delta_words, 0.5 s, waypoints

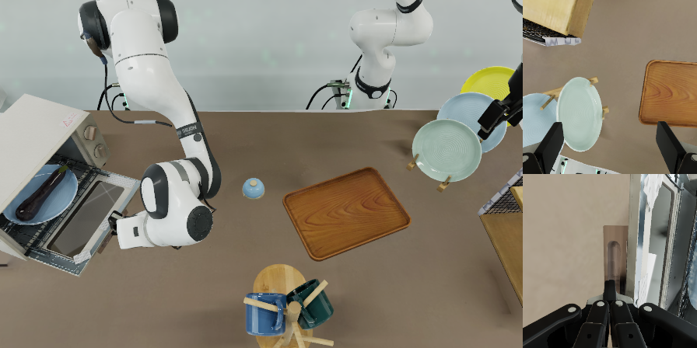R -359 874 449, -73 64 26, -60 -77 22, 1. L 515 584 548, 0 100 1, -90 1 -44, 86. Camera 901, 1 81 59, 100 -2 0

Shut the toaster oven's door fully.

R left 17 up 69 away 11 tipnear 1 tipright 5 close 1 L away 1 tipaway 0
